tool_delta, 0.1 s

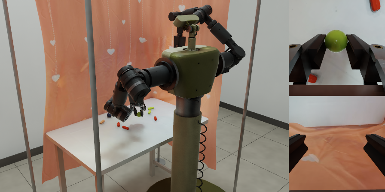R 253 507 2095, -1 100 -1, -65 1 76, 78. L -37 783 1792, 12 95 30, 97 -6 -22, 31. Camera 863, 0 34 94, 100 0 0

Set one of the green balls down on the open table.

R498500498500500500500 L476541508496496503495
